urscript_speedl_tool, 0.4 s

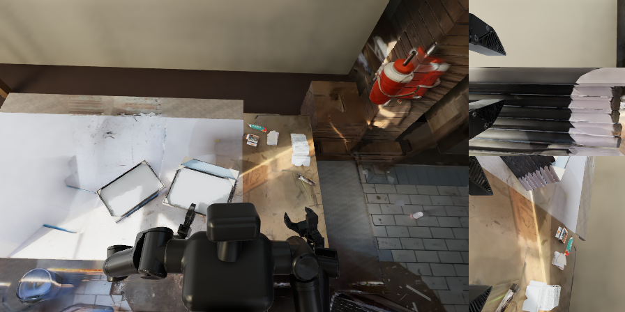R 336 1272 361, -21 55 81, 97 -1 26, 103. L -190 1358 397, 30 1 96, -1 100 -1, 58. Camera 1538, 2 88 47, 100 -2 0

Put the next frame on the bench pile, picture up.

speedl(in_tool([0.000, 0.000, 0.000, 0.00, 0.00, 0.00]), a=5) # right
rq_move(0) # right
speedl(in_tool([-0.001, 0.000, 0.011, 0.00, 0.00, 0.00]), a=5) # left
rq_move(111) # left
